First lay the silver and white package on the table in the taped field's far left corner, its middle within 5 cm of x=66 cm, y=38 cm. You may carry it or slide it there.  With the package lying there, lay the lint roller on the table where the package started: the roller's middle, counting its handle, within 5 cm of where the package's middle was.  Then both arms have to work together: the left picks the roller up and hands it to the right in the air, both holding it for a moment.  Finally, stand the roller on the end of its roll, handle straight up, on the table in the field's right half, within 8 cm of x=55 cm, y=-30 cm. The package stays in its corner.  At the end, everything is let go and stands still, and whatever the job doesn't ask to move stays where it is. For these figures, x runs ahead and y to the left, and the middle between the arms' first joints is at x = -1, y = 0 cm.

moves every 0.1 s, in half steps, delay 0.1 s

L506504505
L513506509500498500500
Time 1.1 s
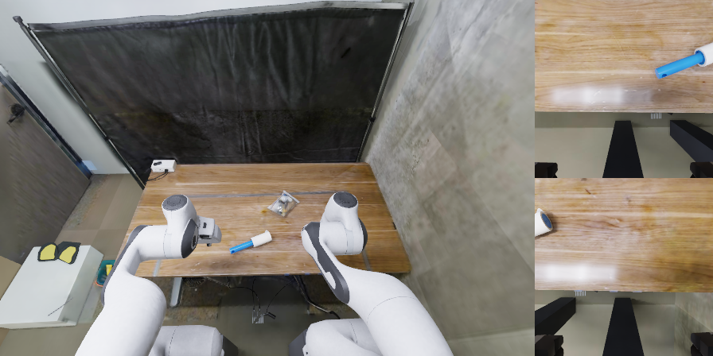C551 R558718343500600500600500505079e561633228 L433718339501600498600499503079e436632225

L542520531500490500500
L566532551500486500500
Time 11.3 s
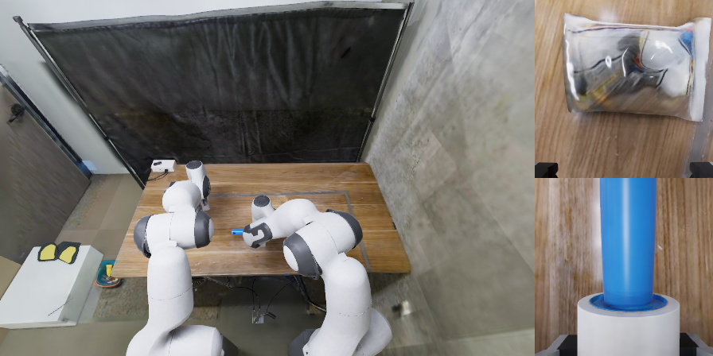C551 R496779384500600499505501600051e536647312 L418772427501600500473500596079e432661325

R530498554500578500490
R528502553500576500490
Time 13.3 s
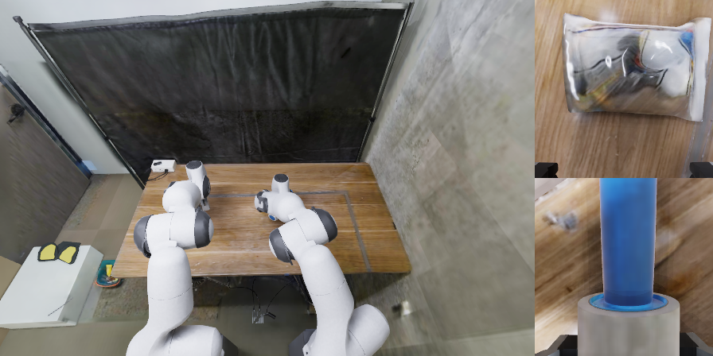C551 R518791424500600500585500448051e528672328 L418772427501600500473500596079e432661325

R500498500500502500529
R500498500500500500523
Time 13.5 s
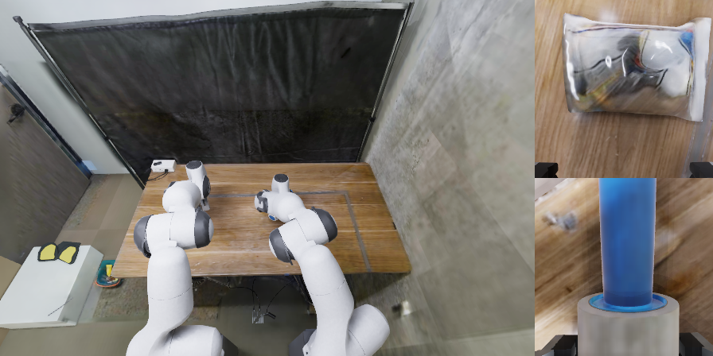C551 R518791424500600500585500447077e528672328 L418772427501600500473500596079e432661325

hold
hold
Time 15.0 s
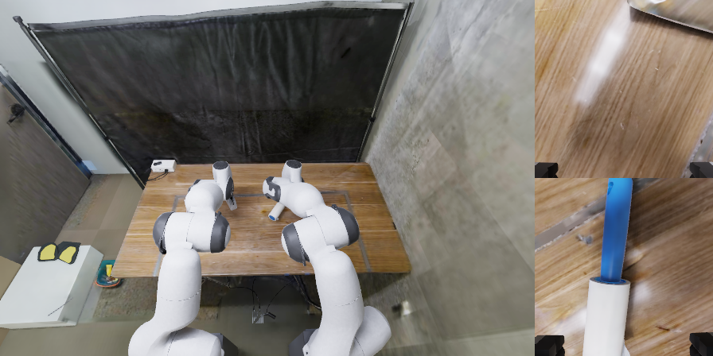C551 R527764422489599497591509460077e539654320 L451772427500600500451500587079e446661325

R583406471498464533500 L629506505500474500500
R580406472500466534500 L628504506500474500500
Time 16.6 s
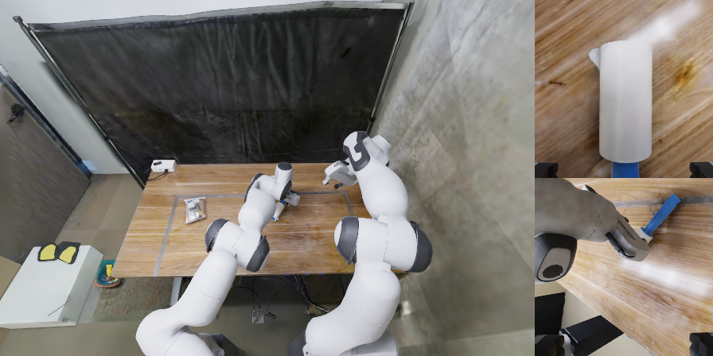C551 R572711407438576482573565522077e570640307 L521775429500600500415500553079e475683325

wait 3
L497508496
L494512490
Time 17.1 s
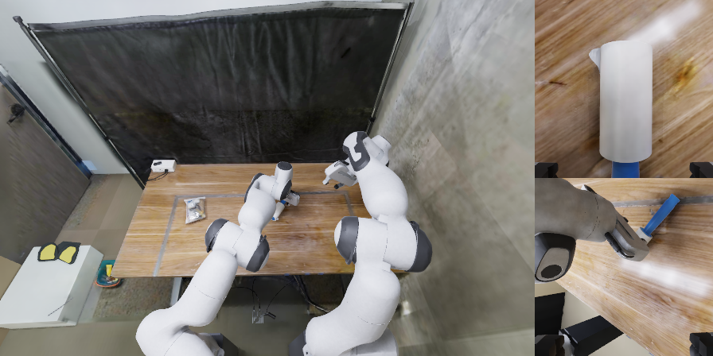C551 R572712407438576482573565522077e570640308 L521775429500600500415500553079e475683325

L486538479
L481556472500502500500
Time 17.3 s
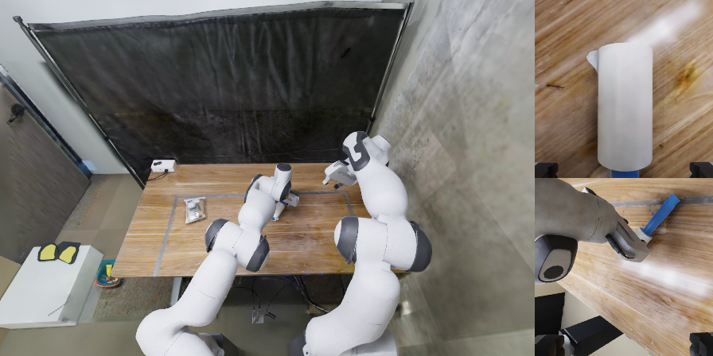C551 R572712407438576482573564521077e570640308 L520777428500600499415500553079e475683325

L487568477
L494564490
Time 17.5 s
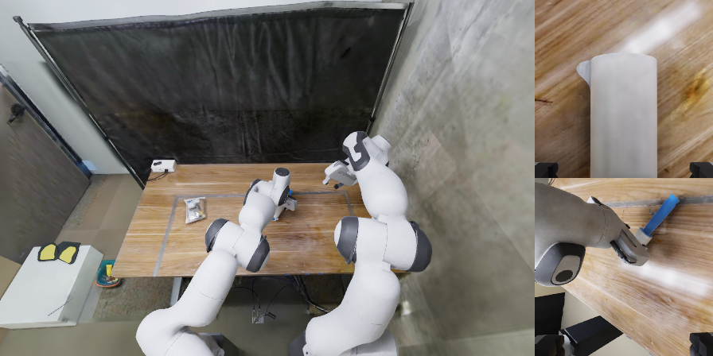C551 R572712407438576482573564521077e570640308 L518786424500600499416500554079e476684325

L501540498503500499493
L502520501501500498493
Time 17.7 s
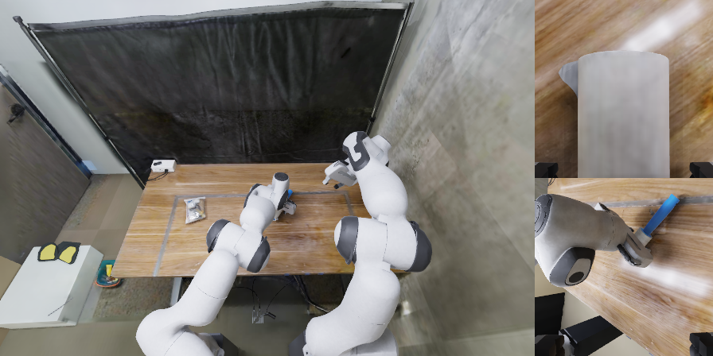C551 R572712407438576482573564521077e570640308 L517791424500600500416500554073e476686326

L502500501501500498486
L500498500500500500486
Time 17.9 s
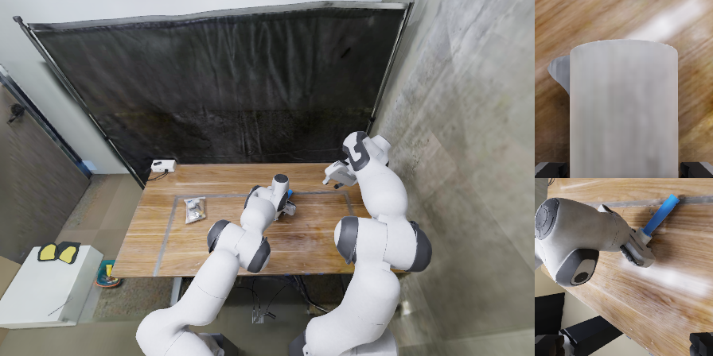C551 R572712407438576482573564521077e570640308 L518791424500600500416500553066e476687326

L501500498500500500486
L501500498500500500486
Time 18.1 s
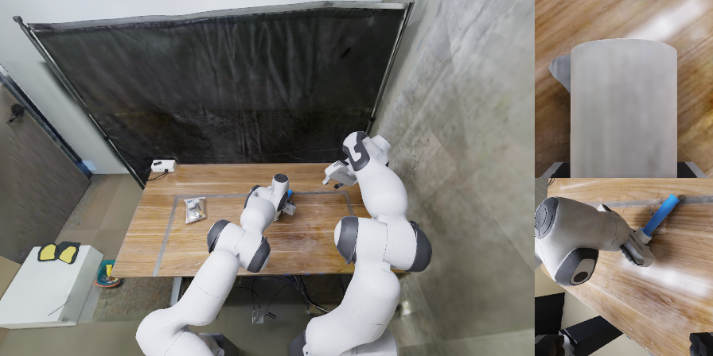C551 R572712407438576482573564521077e570640308 L518791424500600500415500553051e476687326

L501500498500500500493
R500500500500498500493 L501488498500500500486
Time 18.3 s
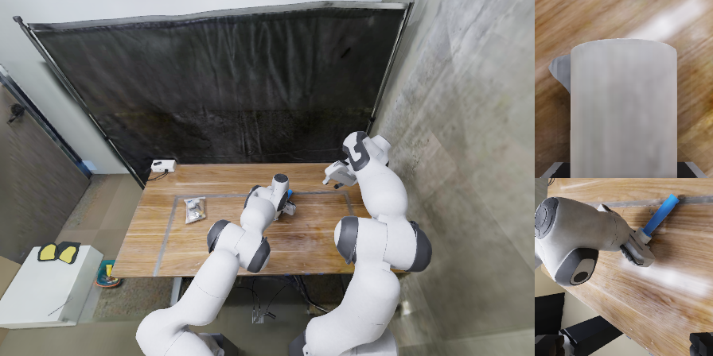C551 R572712407438576482573564521077e570640308 L518791424500600500415500553051e476687326

R500500500500498500493 L501478498500500500493
R501500498500500500488 L505444491503506495493
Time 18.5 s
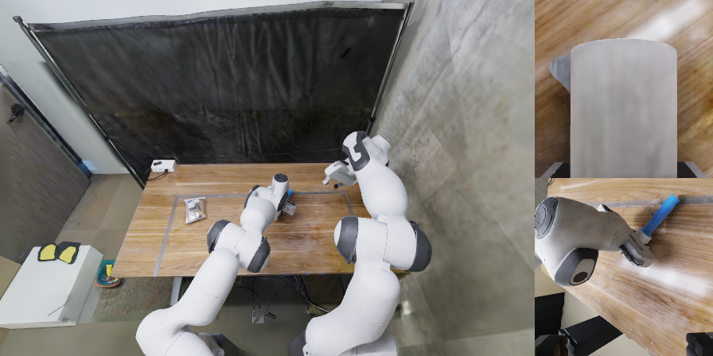C551 R572712408438577481573564522064e570640308 L518789424500600500415500553051e476685325

L507420486503510490493
R501498498500500500495 L518424466509520475490
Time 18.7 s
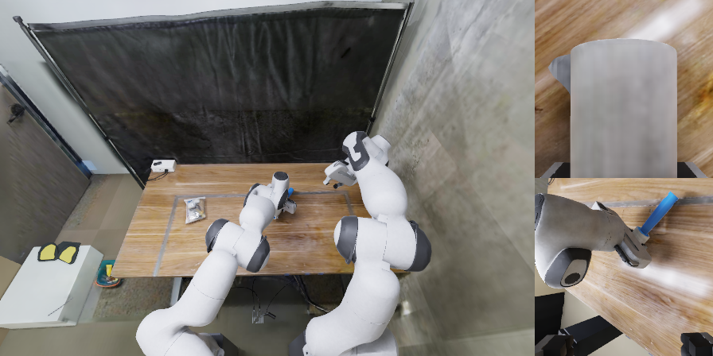C551 R573712408438577482573564522054e570640308 L519781423504600501418502557051e475679324

R498498499500500500507 L526446455514530465490
R496500498 L530470443520534458490
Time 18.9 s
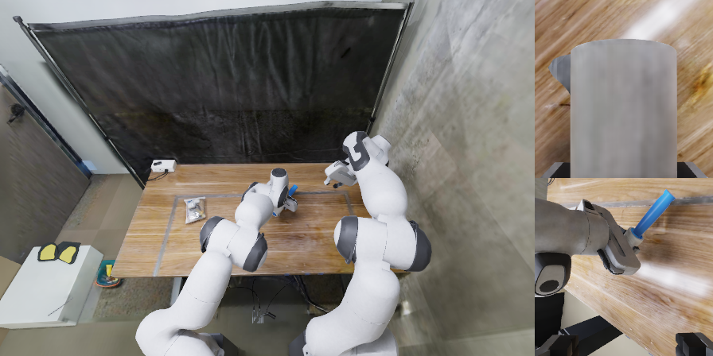C551 R573712408438577482573564522060e570640308 L522775421513599504423508563051e472672322

L531468442524536458490
R488514493 L533460445528536456490
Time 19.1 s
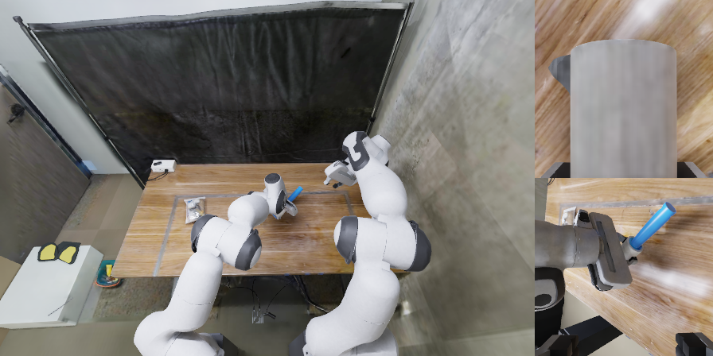C551 R572712408438577481573564522060e570640308 L526771414532594510437514576051e466663320

R480526492 L531462442530534457490
R464544488 L530466443533532459490
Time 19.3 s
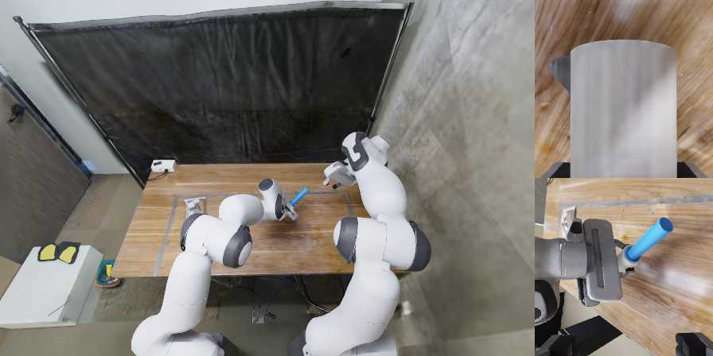C551 R570715407439577481574564521060e569640308 L530767408548587514450514585051e458659320

R456552486 L531468446534530461490
R473532488 L519478467523516474490
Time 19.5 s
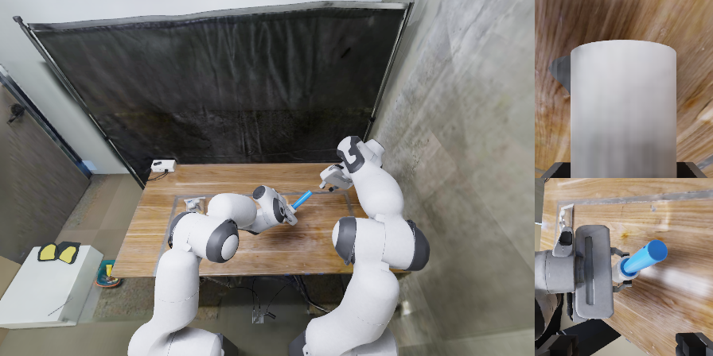C551 R567718406439577481574564521060e568639308 L533764404558580517459510591051e451658322

R478524491 L514482473520512479490
R480522492 L522478471525516479490
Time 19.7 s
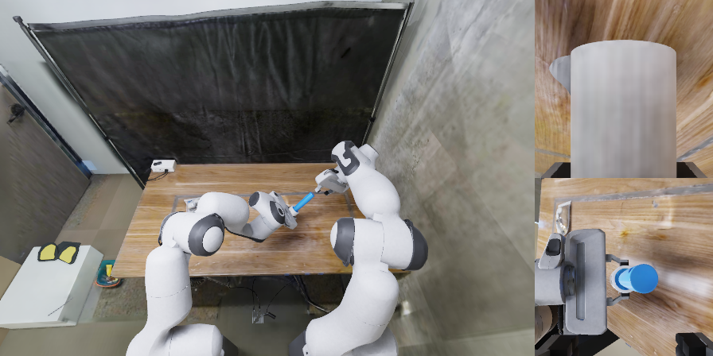C551 R564722405439577481574564521060e567639307 L534762401567572520466505594051e440662326

R478524491 L518480474518510482490
R487514495 L499496488506504492490
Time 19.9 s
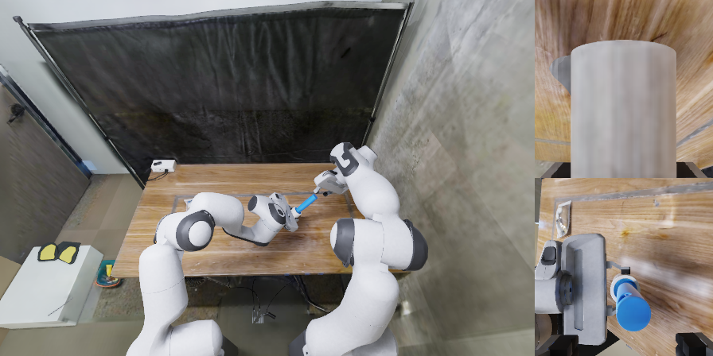C551 R561726404439577481574564521060e567639307 L537759397573564522470501595051e434665328

L502500496
R502496496 L508492497
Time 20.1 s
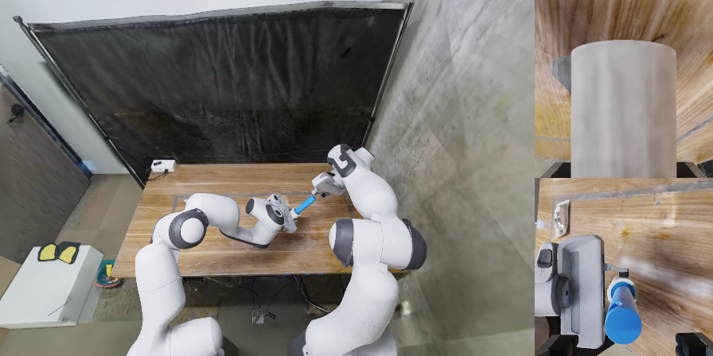C551 R561726404439577481574564521060e566639307 L536760397574564522471501596051e431667329

L503498499
L498500499
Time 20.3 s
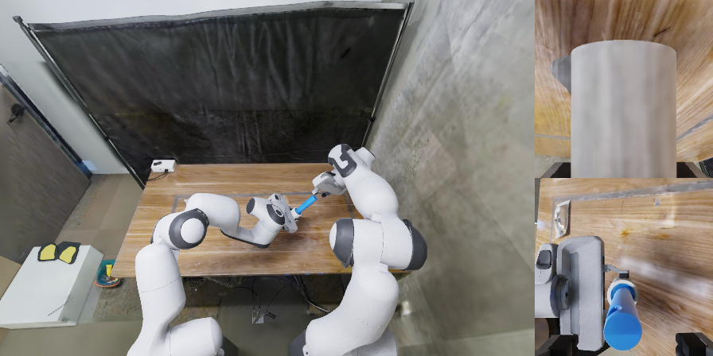C551 R561726404439577482574564521060e566639307 L537759397574564521472501596051e432667329

hold
hold
hold
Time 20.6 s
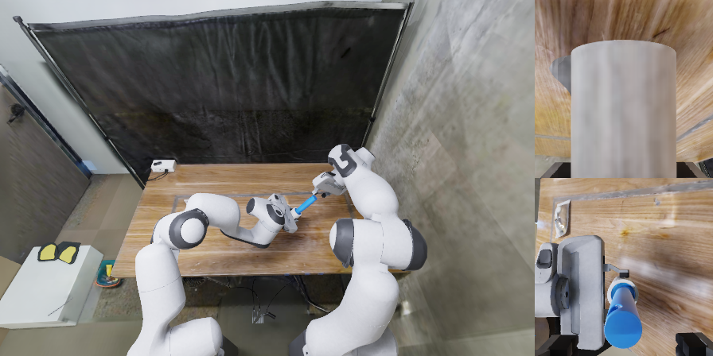C551 R561726404438577482574564521060e566639307 L537760397574564521472501596051e432667329

hold
hold
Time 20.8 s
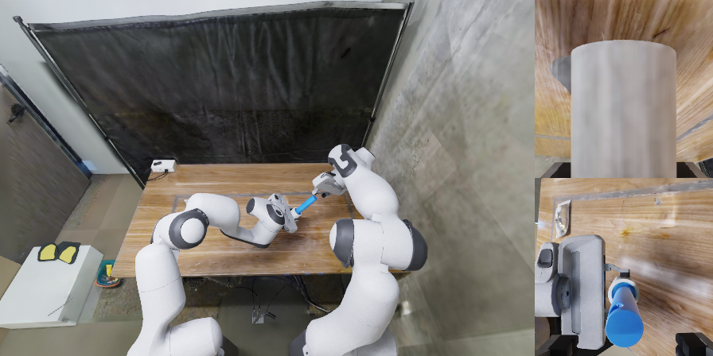C551 R561726404438577481573564522060e566639307 L537759397574564522472501596051e432667329

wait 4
R496504500
R492506498501498498500
R480520496500498496500
R470532493
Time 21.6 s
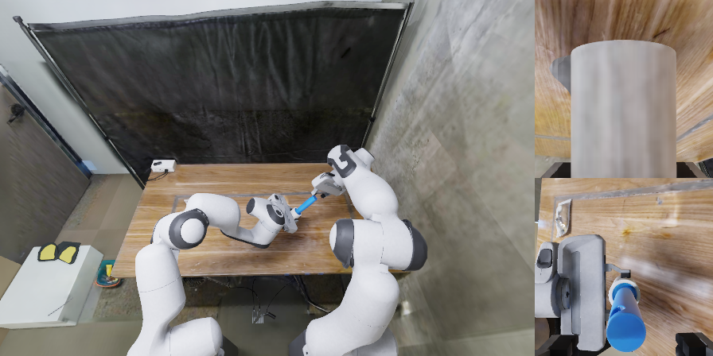C551 R559727404439577481574564522060e566639307 L537759397574564522472500596051e432667329

R466542491
R471542491
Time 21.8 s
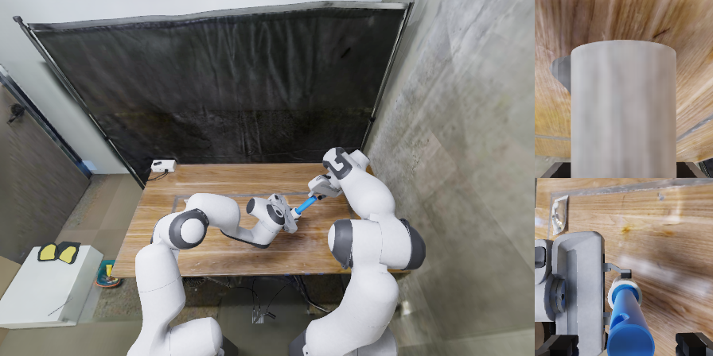C551 R556730403440577481574563522060e565639307 L537759397574564522472500596051e432667329

R484528496501502498493
R489516499501500498493
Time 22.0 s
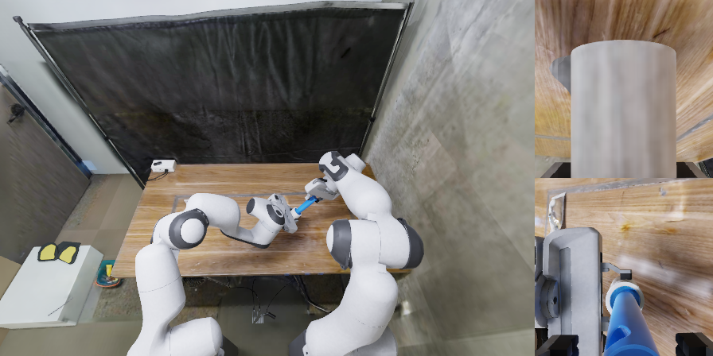C551 R554734402440578481574563522057e564639307 L537759397574564522472500596051e432667329

R497504501500500500486
R500500500500500500486
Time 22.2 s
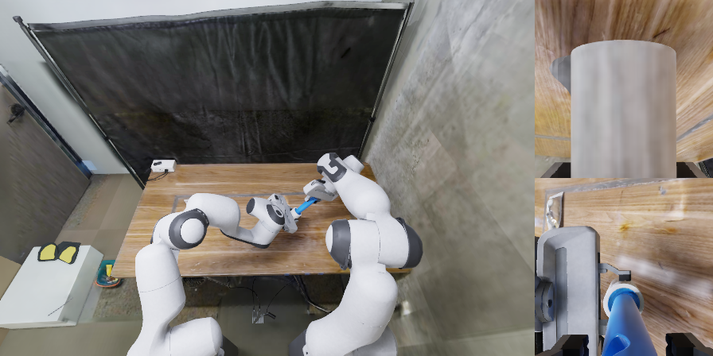C551 R553735402440578481575563522047e564639307 L537759397574564522472500596051e432667329

R502500501500500500486
R500500500500500500486
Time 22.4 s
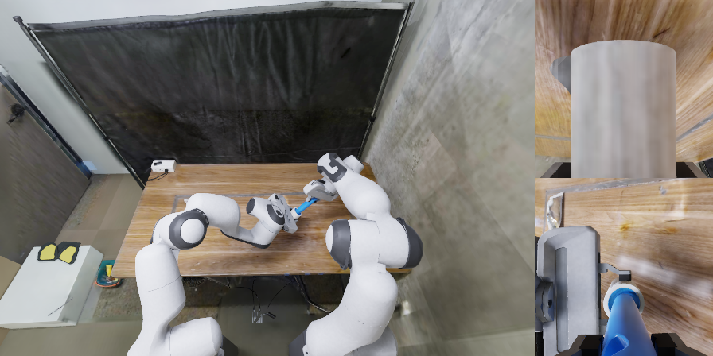C551 R553735401440578481575563522030e564639307 L537759397574564522472500596051e432667329

R500500500500500500486
R500500500500500500486
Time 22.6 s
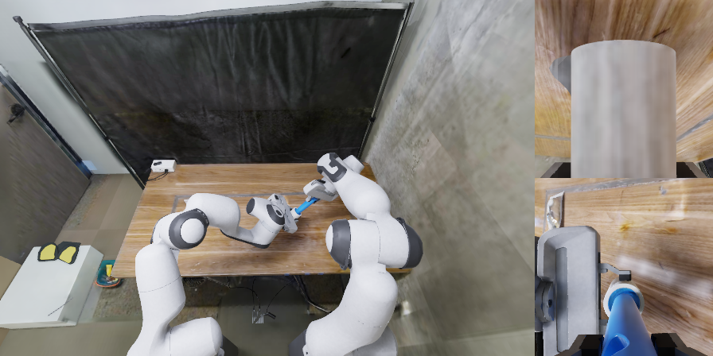C551 R553735401440578481575563522030e564639307 L537759397574564522472500596051e432667329

R500500500500500500493
R500500500500500500493
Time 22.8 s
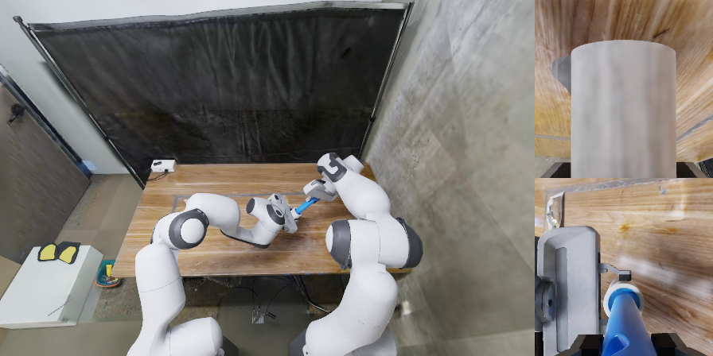C551 R553735401440578481575563522029e564639307 L537759397574564522472500596051e431667329

R500500500500500500493
hold
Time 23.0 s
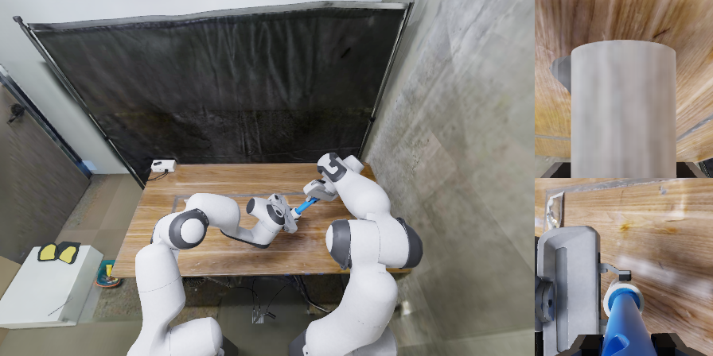C551 R553735401440578481575563522029e564639307 L537759397574564522472500596051e431667329

L502500501500500500529
L500500500500500500529
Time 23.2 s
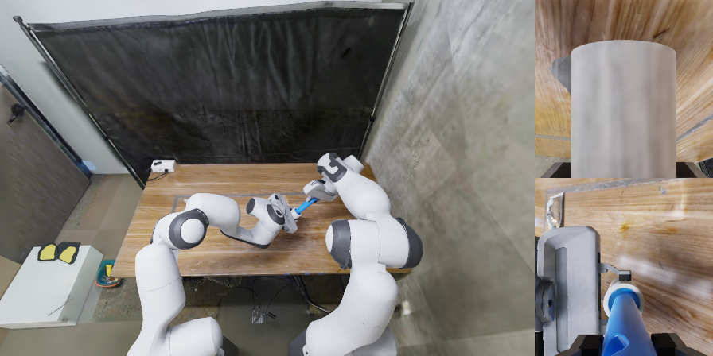C551 R553735401440578481575563522029e564639307 L537759397574564522472500596056e432667329

L500500500500500500522
hold
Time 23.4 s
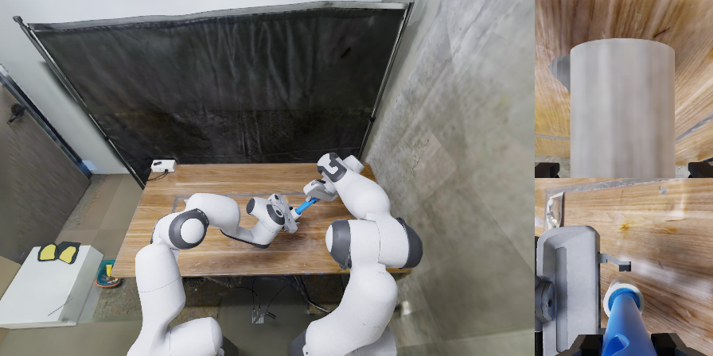C551 R553735401440578481575563522029e564639307 L537759397574564522472500596079e432667329

hold
hold
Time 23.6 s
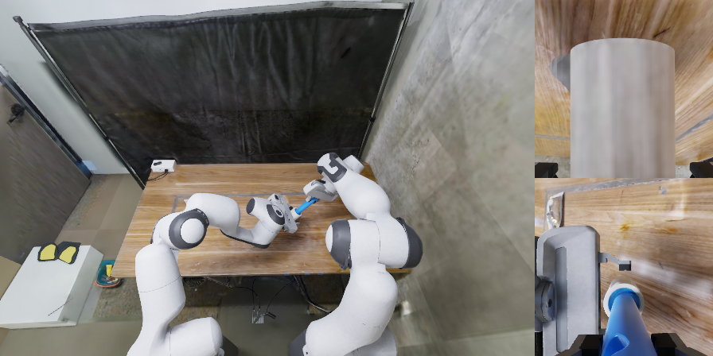C551 R553735401440578481575563522029e564639307 L537759397574564522472500596077e432667329

hold
hold
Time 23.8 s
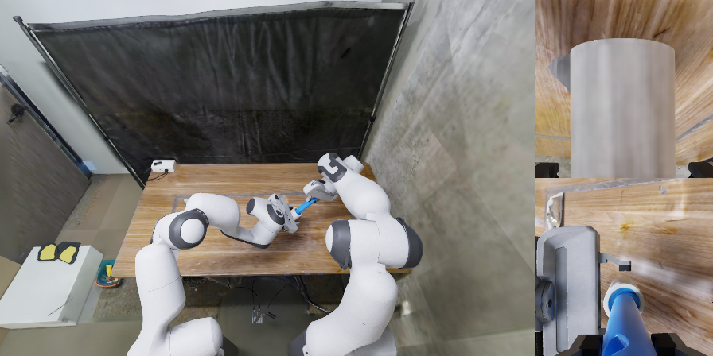C551 R553735401440578481575563522029e564639307 L537759397574564522472500596077e431667329

hold
L493494496
R502500501 L485486494
R508500502503500490490 L459464488499500502500
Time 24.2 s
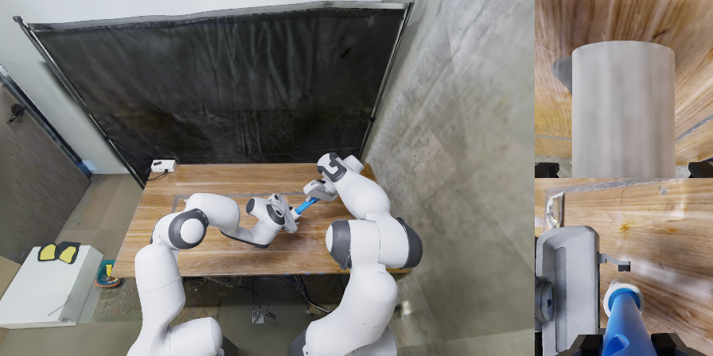C551 R553735401440578481575563522029e564639307 L536759397574564522471500596077e431666329

R513502500505500482490 L440448480
R522504496510500469490 L428448473495500513500
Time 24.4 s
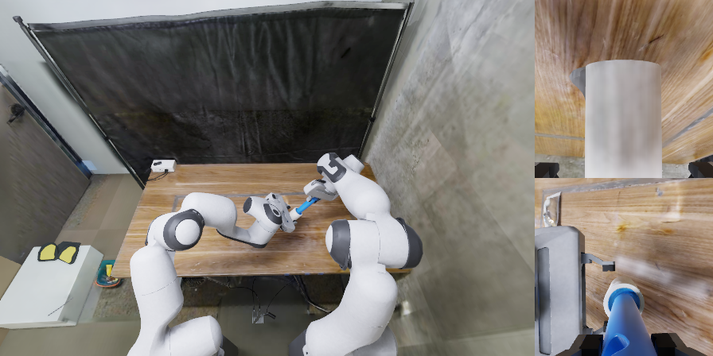C551 R555735402445582483578558523029e563638306 L530753395573565522471500596077e428659324

R531506493512500459490 L431458473492500523500
R537516495514500453490 L438466472489500537500
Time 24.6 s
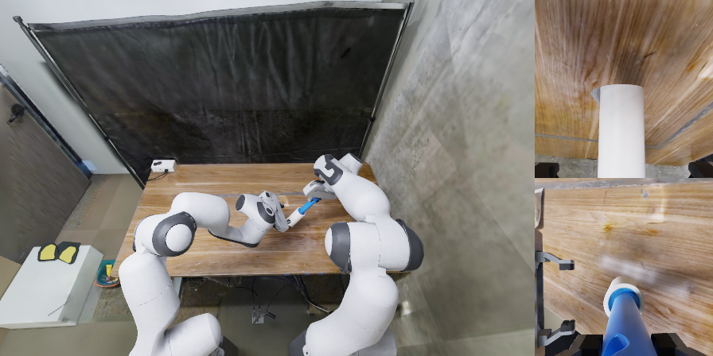C551 R557735402453587486584549525029e562637304 L523750393569569521471500596077e428652318

R535524494514500453490 L442468472487500543500
R536534496515500454490 L441482475487500543500
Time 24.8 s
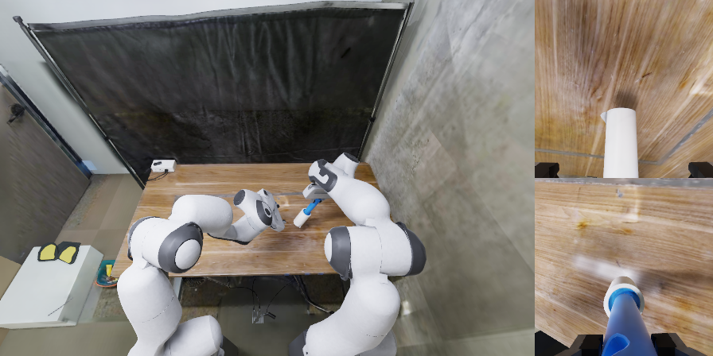C551 R561738402473596491592528528029e560634300 L515745389556581517471500596077e437639304

R539534495514500456490 L448486482489500535500
R528530494511500467490 L469496490493500521500
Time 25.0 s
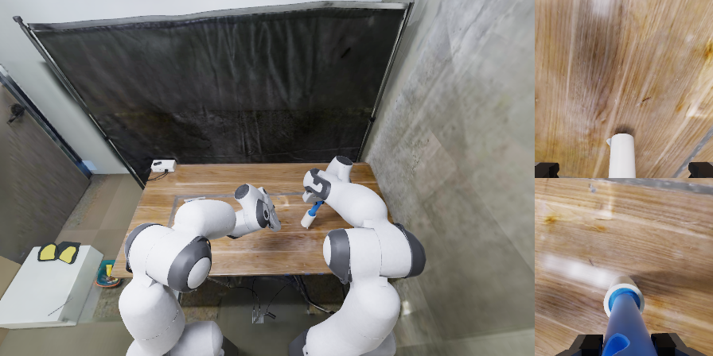C551 R565741401489599497595511529029e559634299 L510743387545588514471500596077e442635297

R520526497506500476490 L487496495497500510500
R511518501504500488490
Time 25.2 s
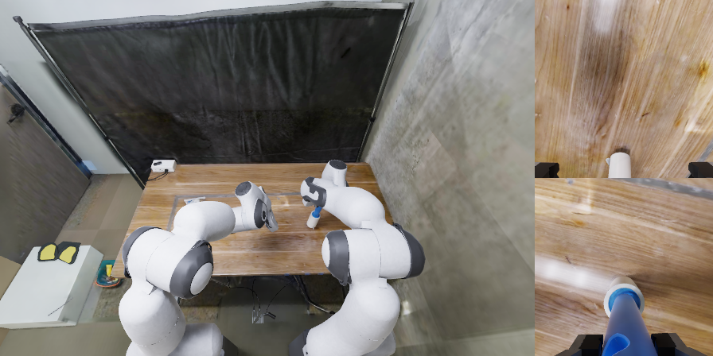C551 R567744401497600499596503529029e559634299 L508743387541590513471500596077e443634295

R505512503501500494490
R502506501
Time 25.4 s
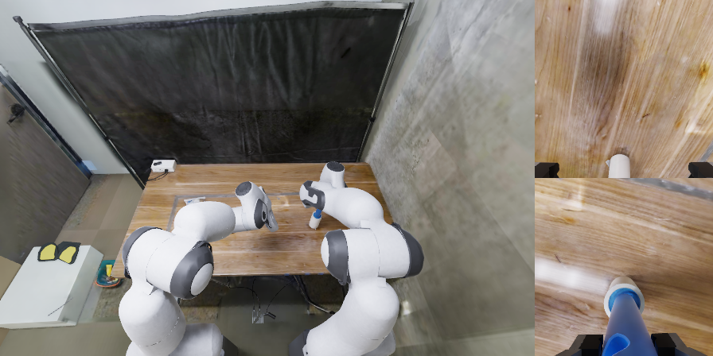C551 R568745401499600500596501529029e559634299 L508743387541590513471500596077e443634295

hold
hold
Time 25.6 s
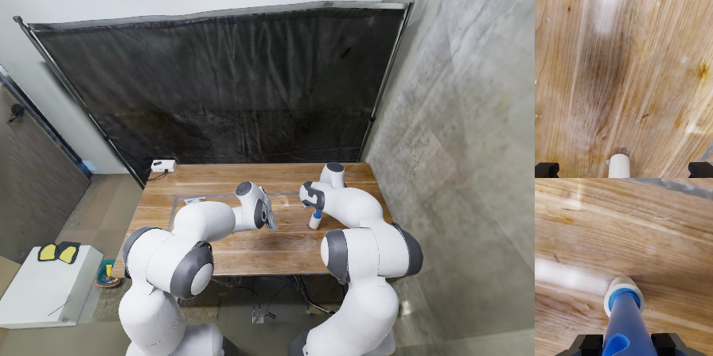C551 R568745401500600500596500529029e558634299 L508743387541590513471500596077e443634295

hold
hold
hold
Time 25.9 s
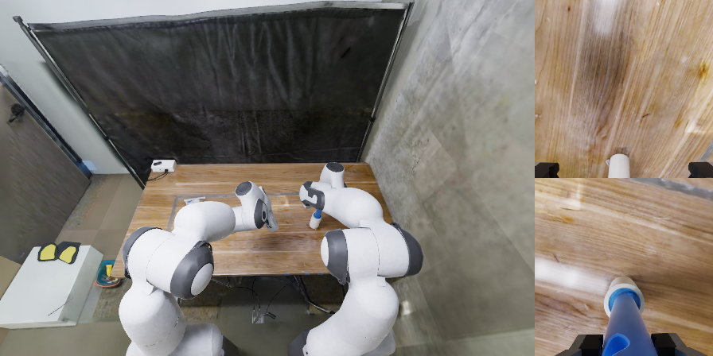C551 R568746401500600500596500529029e558634299 L508743387541590512471500596077e443634295

R499506502
R499510502
R500514500
R500516500
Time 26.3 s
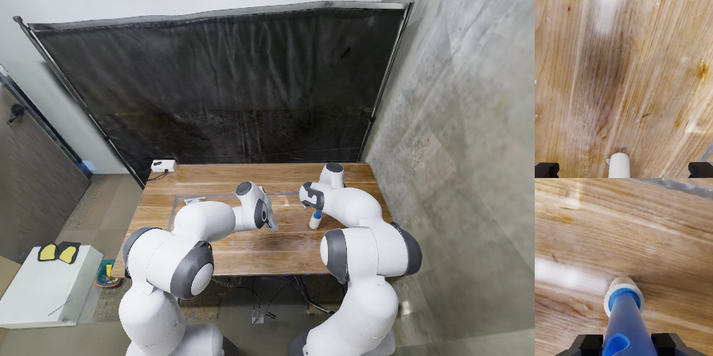C551 R568747401500600499596500529029e558635300 L508743387541590512471500596077e443634295

R498510499
R497510501
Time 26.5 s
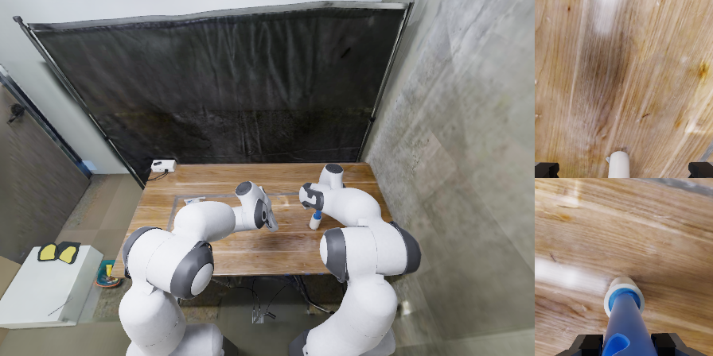C551 R568748401500600500596500529029e558635301 L508743387541590512471500596077e443634295

R500514500
R500514500
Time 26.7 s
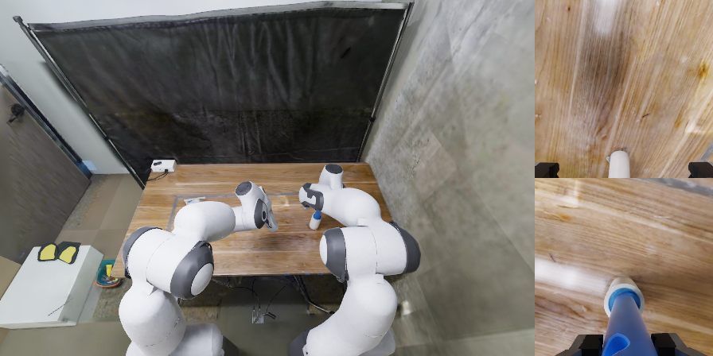C551 R568748401500600500596500529029e558635301 L508743387541590512471500596077e443634295

R500500500
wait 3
R500500500500500500538
R500500500500500500538
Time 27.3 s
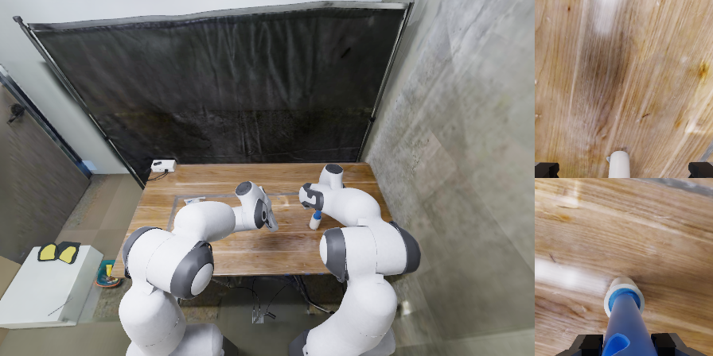C551 R568748401500600500596500529037e558635301 L508743387541590512471500596077e443634295

R500500500500500500530
R500500500500500500508
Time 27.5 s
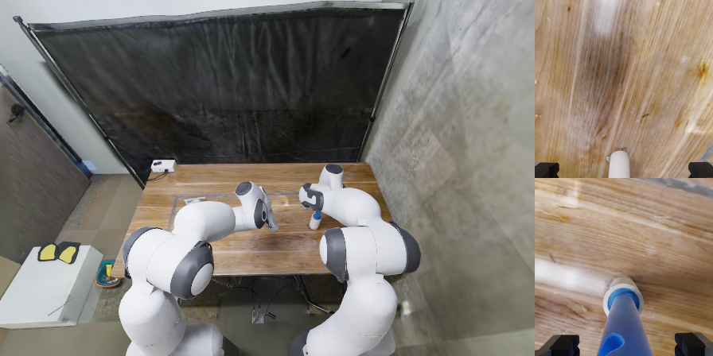C551 R568748401500600500596500529068e558635301 L508743387541590512471500596077e443634295

hold
hold
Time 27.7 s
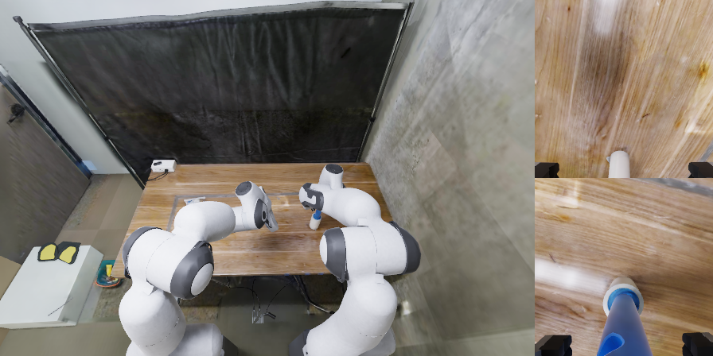C551 R568748401500600500596500529067e558635301 L508743387541590512471500596077e443634295

hold
hold
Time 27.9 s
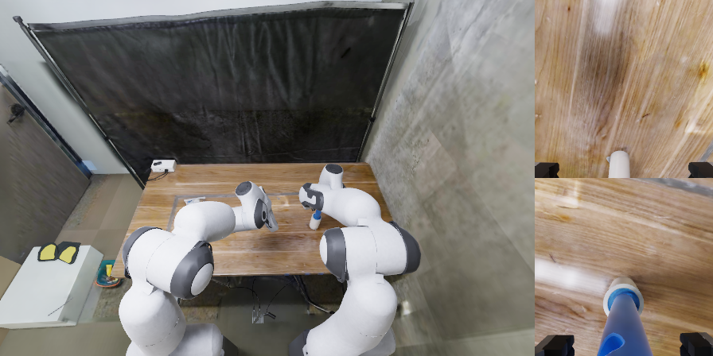C551 R568748401500600500596500529065e558635300 L508743387541590512471500596077e443634295

hold
R500492500
R500482500
R501444498
R499412497
